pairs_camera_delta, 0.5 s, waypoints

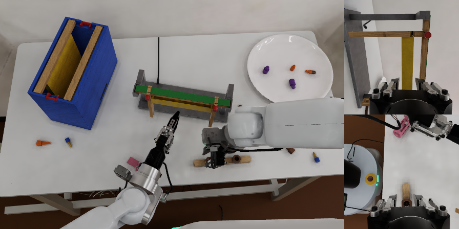R 105 143 1048, -26 40 88, -8 -92 39, 38. L 15 7 993, 43 -83 36, 0 -40 -92, 38. Camera 1081, 0 -40 -91

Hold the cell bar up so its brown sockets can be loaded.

R: position x=-11 y=+16 z=+49 rotation rx=-0.1 ry=-0.5 rz=-0.6 grip=-1 | L: position x=+0 y=+0 z=+0 rotation rx=+0.0 ry=+0.1 rz=+0.0 grip=-1
